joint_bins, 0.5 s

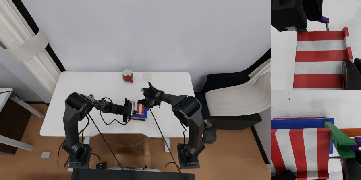R joints 37 112 -66 -7 45 49, 297 -96 174, 10 -1 -100, -10 -100 0, 8. L joints -31 116 -42 66 -34 -3, 257 0 156, 12 -72 -69, -96 9 -27, 5. Camera -135 -16 1090, 52 1 -85, 1 -100 -1

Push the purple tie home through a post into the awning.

132 133 120 128 132 132 12 128 128 128 128 128 128 0
